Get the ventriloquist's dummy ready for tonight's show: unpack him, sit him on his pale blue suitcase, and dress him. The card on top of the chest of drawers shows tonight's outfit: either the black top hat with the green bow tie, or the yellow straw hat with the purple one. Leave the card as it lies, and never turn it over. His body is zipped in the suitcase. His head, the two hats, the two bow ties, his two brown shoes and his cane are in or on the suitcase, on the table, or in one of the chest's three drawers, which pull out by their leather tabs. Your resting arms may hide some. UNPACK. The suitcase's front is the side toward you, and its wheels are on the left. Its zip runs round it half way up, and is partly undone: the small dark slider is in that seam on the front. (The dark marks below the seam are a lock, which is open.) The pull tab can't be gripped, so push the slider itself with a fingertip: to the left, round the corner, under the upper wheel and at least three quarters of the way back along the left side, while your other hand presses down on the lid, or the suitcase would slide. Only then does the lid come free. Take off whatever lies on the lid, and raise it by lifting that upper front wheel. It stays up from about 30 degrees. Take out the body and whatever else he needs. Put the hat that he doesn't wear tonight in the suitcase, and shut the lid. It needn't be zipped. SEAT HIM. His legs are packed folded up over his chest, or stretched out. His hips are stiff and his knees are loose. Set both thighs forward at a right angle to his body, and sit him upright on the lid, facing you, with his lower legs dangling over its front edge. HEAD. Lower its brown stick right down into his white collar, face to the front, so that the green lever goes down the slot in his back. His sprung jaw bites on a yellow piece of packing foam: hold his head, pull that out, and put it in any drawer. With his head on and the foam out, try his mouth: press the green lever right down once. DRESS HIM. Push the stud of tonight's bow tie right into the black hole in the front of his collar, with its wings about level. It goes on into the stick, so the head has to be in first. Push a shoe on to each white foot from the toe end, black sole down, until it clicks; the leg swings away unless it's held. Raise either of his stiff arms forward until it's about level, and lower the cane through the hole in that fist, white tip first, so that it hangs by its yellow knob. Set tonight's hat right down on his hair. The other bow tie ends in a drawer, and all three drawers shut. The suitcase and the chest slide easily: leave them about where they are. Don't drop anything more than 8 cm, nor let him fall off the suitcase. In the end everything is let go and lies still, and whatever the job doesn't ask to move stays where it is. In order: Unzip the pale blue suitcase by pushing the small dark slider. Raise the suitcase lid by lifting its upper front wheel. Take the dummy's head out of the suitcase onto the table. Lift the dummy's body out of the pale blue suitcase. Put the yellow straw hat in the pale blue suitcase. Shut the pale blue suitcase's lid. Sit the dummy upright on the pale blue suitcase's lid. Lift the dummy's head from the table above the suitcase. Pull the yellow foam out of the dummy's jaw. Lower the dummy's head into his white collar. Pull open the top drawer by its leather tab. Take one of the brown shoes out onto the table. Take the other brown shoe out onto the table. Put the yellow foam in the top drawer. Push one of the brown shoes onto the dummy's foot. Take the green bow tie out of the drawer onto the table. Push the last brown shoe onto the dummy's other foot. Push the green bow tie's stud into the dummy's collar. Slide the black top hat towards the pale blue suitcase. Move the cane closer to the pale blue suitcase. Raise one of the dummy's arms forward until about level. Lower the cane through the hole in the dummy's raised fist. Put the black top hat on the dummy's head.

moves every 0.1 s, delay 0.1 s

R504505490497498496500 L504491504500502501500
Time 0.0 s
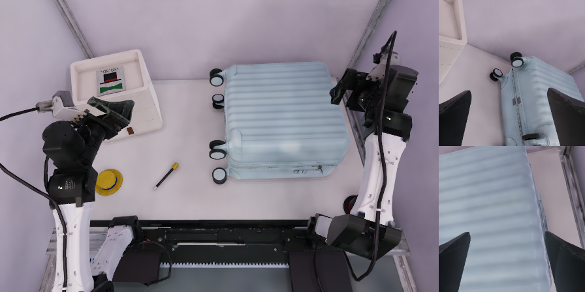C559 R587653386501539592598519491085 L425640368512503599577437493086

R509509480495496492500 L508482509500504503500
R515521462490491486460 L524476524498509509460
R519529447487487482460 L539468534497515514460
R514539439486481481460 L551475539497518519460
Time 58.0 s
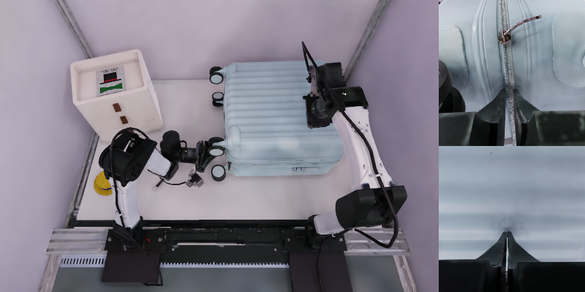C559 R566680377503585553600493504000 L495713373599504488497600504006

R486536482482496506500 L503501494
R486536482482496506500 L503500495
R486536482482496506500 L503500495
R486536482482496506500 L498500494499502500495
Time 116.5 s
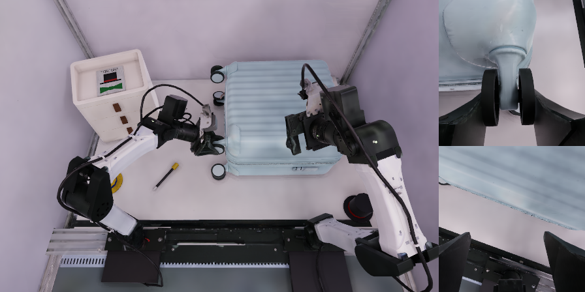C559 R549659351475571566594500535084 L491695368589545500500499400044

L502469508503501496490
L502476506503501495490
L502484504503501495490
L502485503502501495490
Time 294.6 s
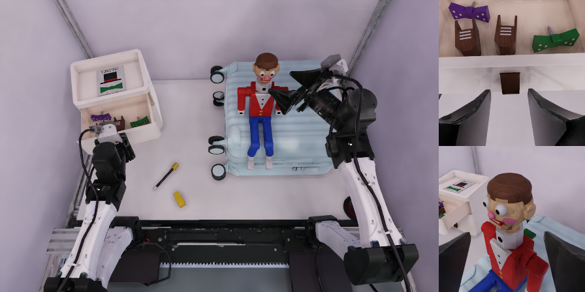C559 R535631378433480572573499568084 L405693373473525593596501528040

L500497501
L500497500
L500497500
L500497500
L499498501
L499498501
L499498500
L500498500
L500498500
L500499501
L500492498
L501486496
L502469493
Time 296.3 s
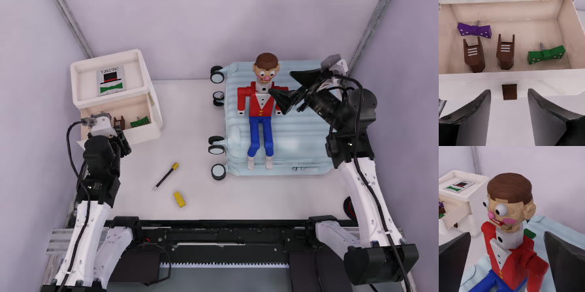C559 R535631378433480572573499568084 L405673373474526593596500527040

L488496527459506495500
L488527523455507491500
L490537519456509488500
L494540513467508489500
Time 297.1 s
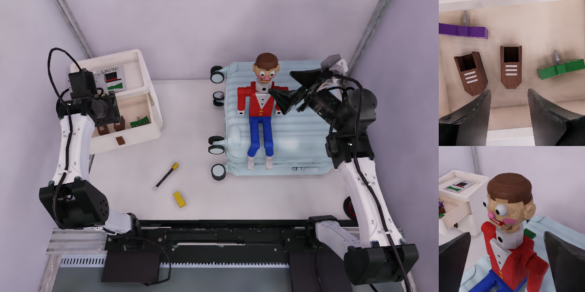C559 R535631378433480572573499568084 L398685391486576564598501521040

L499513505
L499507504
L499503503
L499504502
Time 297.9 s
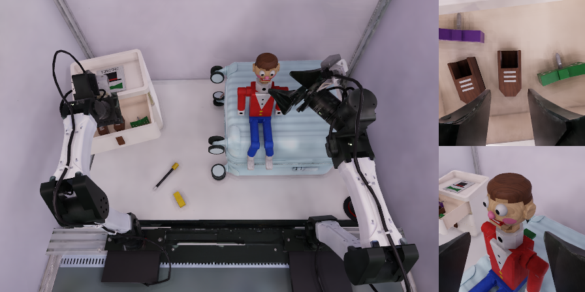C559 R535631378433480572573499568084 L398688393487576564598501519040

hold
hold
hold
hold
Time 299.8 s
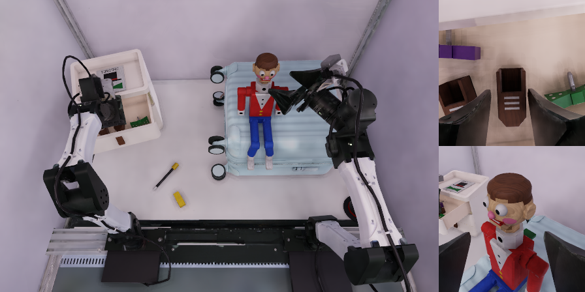C559 R535631378433480572573499568084 L397698399487576563598501519040

L499505504
L499502503
L500501502
hold
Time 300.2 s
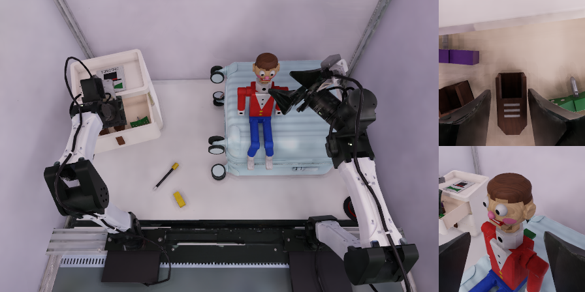C559 R535631378433480572573499568084 L396699399487576563598501519040

hold
hold
L500501500500500500460
L500500500500500500460
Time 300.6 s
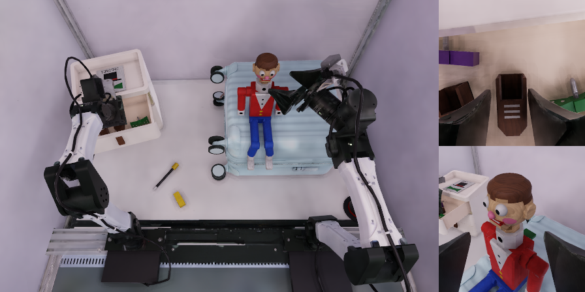C559 R535631378433480572573499568084 L396699400487576564598501519030

L500500499500500500471
L500500499500500500471
L500500499500500500471
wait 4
L501494497
L501488495
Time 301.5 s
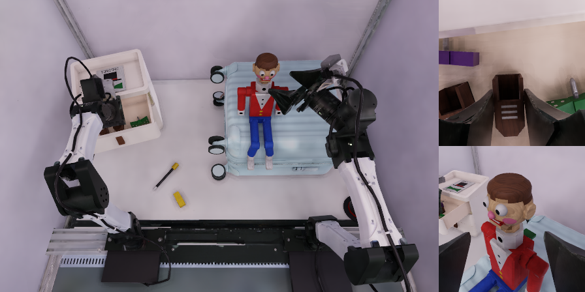C559 R535631378433480572573499568084 L396699400487576564598501519031

L502475492
L503461488
L505447484500499499490
L508436483503499499490
L518432473505498498490
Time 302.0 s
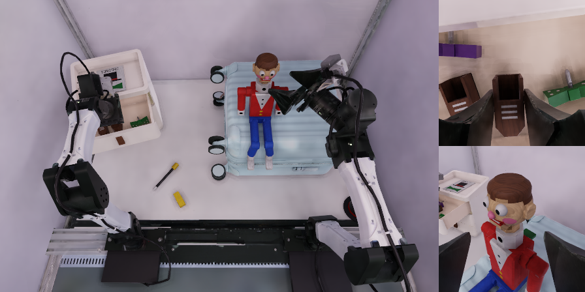C559 R535631378433480572573499568084 L397693398487577562598501519031

L528433462505497496490
L535445457504497495490
L539456458503498495490
L536468459502498495490
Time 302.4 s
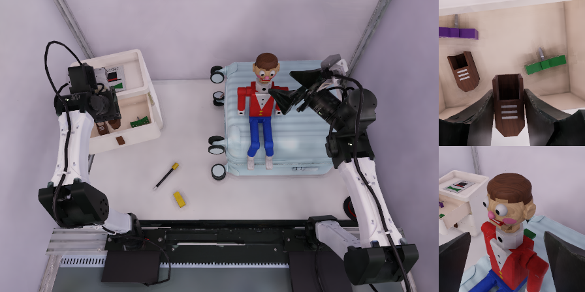C559 R535631378433480572573499568084 L405676388491574566598497517031

L523479471500497497490
L523487473500498497490
L527495474500499498490
L535499471500500497490
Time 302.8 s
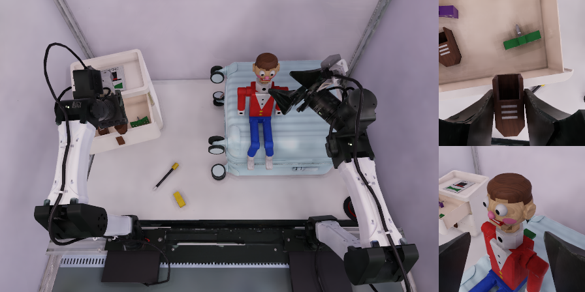C559 R535631378433480572573499568084 L414673381494575566599494515031

L526500475
L523507481499498498490
L523515487499497499490
L532523488499499499490
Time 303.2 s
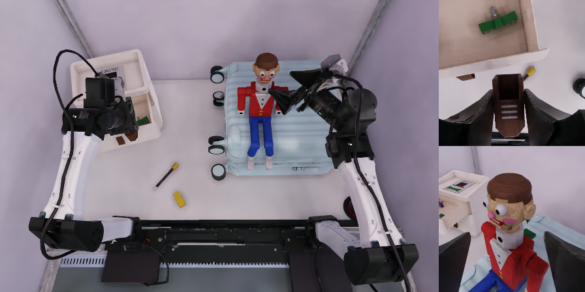C559 R535631378433480572573499568084 L423676374499576565599493511031

L525513493
L522510501505497498490
L522511506506496498490
L529519506506497498490
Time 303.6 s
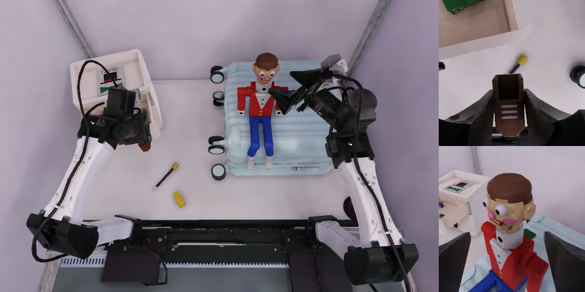C559 R535631378433480572573499568084 L432684371501578562599492507031

L523513506505497499490
L520513509506496499490
L519514512507496499490
L525524512506498500490
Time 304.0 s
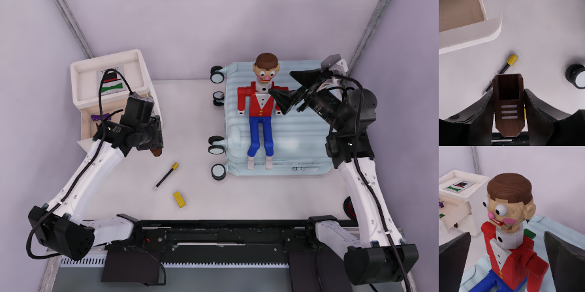C559 R535631378433480572573499568084 L439692370503578562600492505031

L520518510504498500490
L519519512505497501490
L519520514505497501490
L522529512505498502490
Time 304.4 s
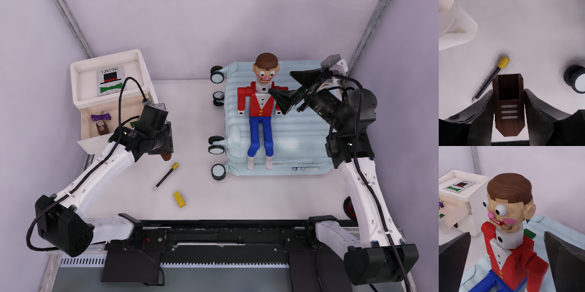C559 R535631378433480572573499568084 L446701371504578562600493502031

L517521511504498501490
L517521511505498501490
L518520513506497501490
L522529511506498502490
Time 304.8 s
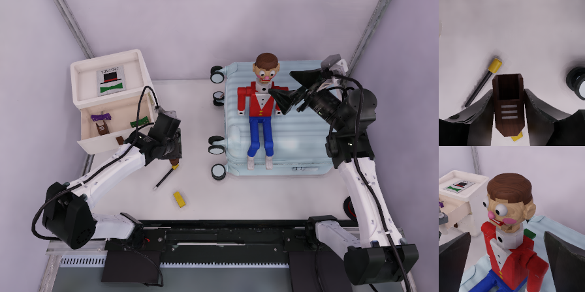C559 R535631378433480572573499568084 L451711372504579561600496499031

L517523509504498502490
L516523509505497502490
L516521510507496502490
L519528509507496502490
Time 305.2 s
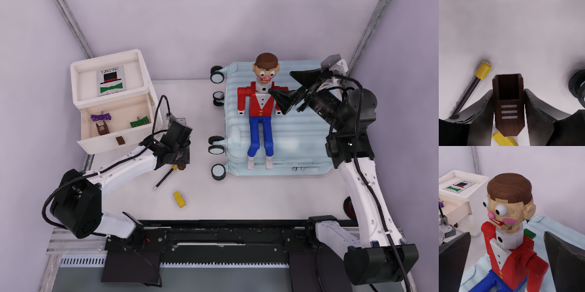C559 R535631378433480572573499568084 L456722372502579561600499497031

L514522506506497502490
L510517508506496501490
L506512510507495499490
L505510510507495499490
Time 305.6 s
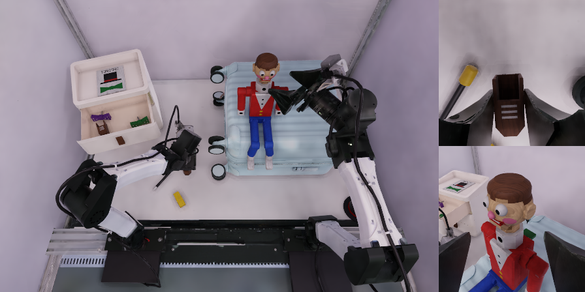C559 R535631378433480572573499568084 L459731372501579561600501497031

L503513507505496500490
L504509507505496500490
L504507507505497500490
L503506506505497500490
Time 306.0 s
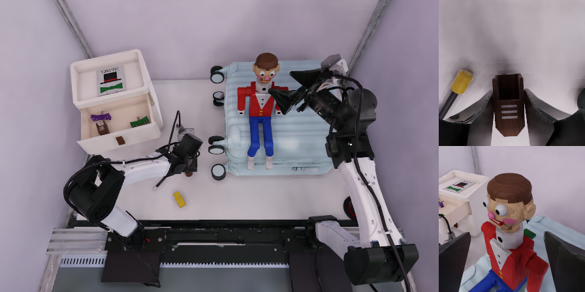C559 R535631378433480572573499568084 L459736372501579562600501497031

L502505506505497500490
L502504506504497500490
L502504506504497501490
L502504505504497501490
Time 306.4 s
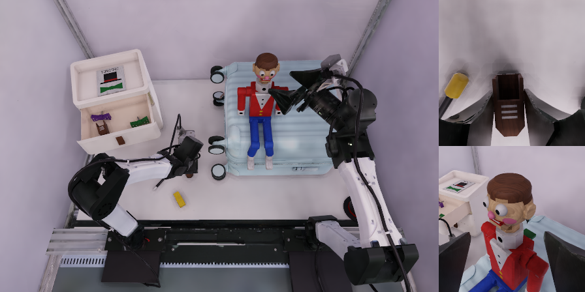C559 R535631378433480572573499568084 L460739372501578562600501497031

L501502504504497501490
L501500504503497501490
L501499503503497501515
L501499503502497501515
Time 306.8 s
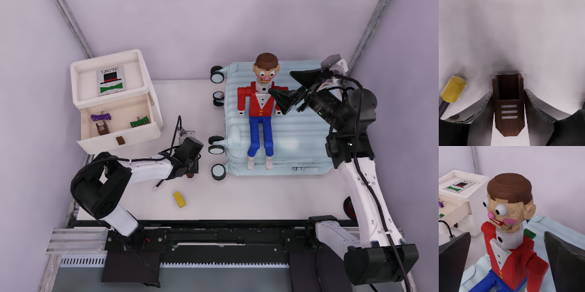C559 R535631378433480572573499568084 L460740373501577563600500497031

L500499502502497501514
L500499502502497501500
L500498502502497501500
L500498502502498501500
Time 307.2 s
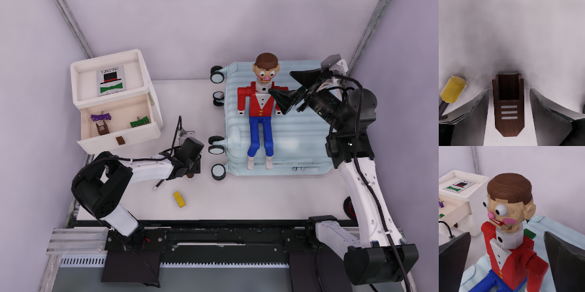C559 R535631378433480572573499568084 L460740373500577564600501499044

L500498502
L501497503
L501498502
L502498502
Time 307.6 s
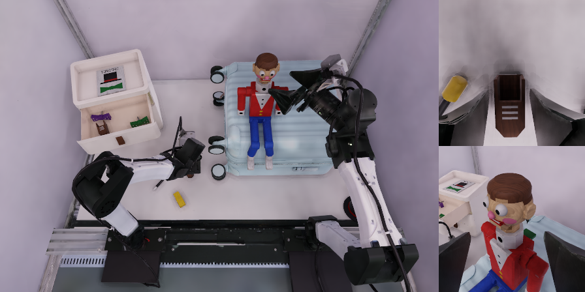C559 R535631378433480572573499568084 L459740373498576565600502500044

L502498502
L502498502
L502498502
L502498502
L502498501
L502498501
L502498502
L502498502
L502498501
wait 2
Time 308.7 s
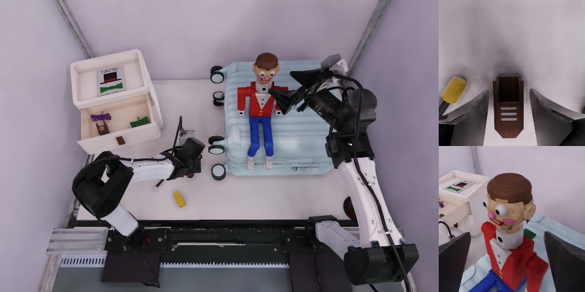C559 R535631378433480572573499568084 L460740374499576565600502500044

hold
L500493495
L500485491
L494469483500499500512
L487454477501498499512
L471443474501495498509
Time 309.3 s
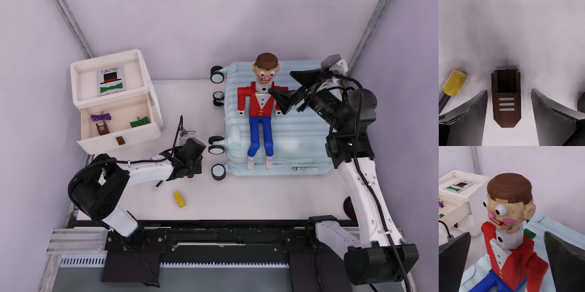C559 R535631378433480572573499568084 L460736371500576565600501498052

L457443472501493500500
L444449472499490502500
L436455472497488503500
L431458475495487503500
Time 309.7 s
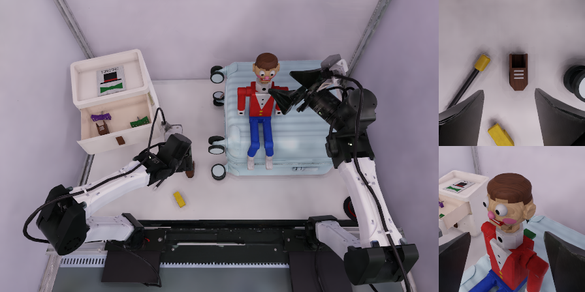C559 R535631378433480572573499568084 L450713365501571570600494504056

L432459475494487503500
L435459476492488503500
L440460477490489502500
L443461483489490501500
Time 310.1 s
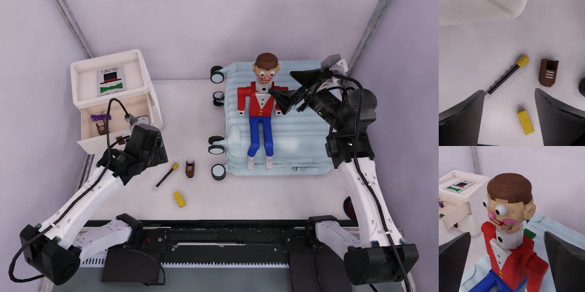C559 R535631378433480572573499568084 L432698363490570571598493521056

L445462489489491500500
L454472498490495501500
L464481505491498501500
L472489511491501501500
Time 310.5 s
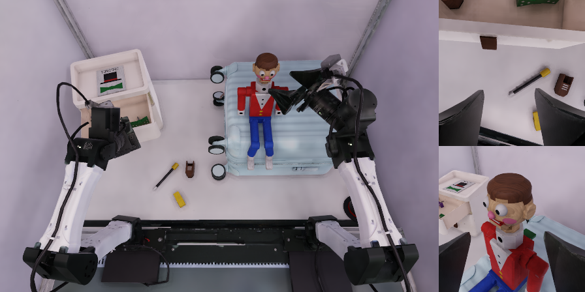C559 R535631378433480572573499568084 L412681364478572566592494538056

L482495508492503500500
L480496513495502500500
L477495516497501501500
L471494522497500501500
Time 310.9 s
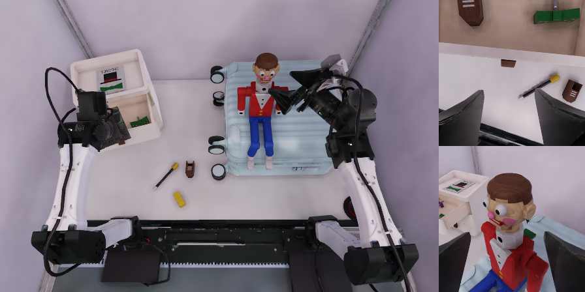C559 R535631378433480572573499568084 L406680369476576561592497540056

L477496519
L475498520499501501500
L473499521501501501500
L467497525502500502500
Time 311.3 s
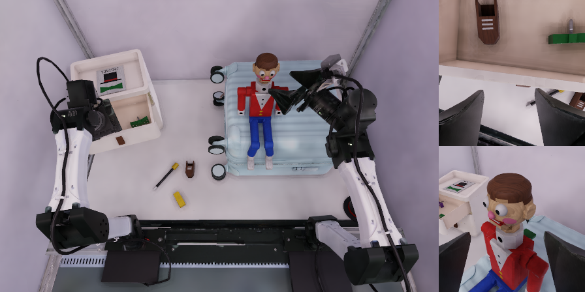C559 R535631378433480572573499568084 L397679376473578557590500543056

L472497523
L479502522503502501500
L484506519503503501500
L486508518503502501500
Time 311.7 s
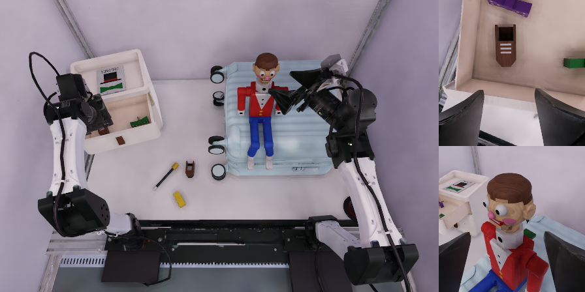C559 R535631378433480572573499568084 L389680381470578556589502545056

L488508514503502500500
L492509512502502500500
L494511509
L496514508
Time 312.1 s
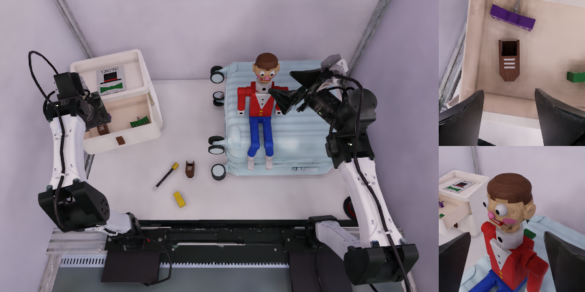C559 R535631378433480572573499568084 L386681385469576557589502545056

L496517506
L496519504
L496521504
L496520504
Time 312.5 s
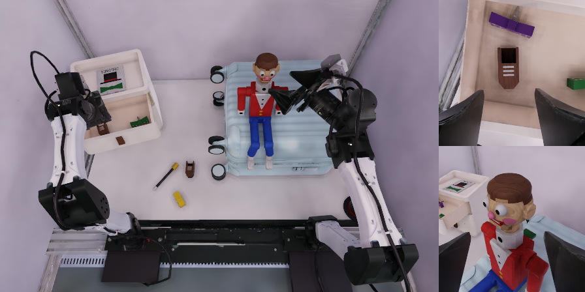C559 R535631378433480572573499568084 L385683387469575558590502544056

L497518502
L498515501
L499513499
L499512499
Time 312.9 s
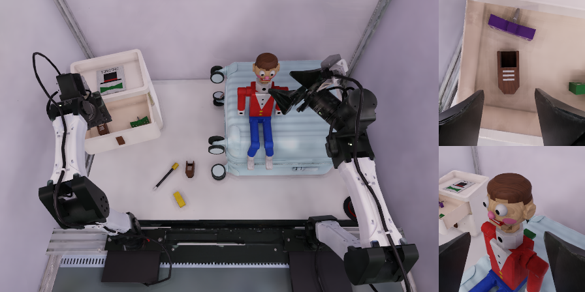C559 R535631378433480572573499568084 L385684388469575559590502544056

L499513498
L499513498
L499511498
L500505499
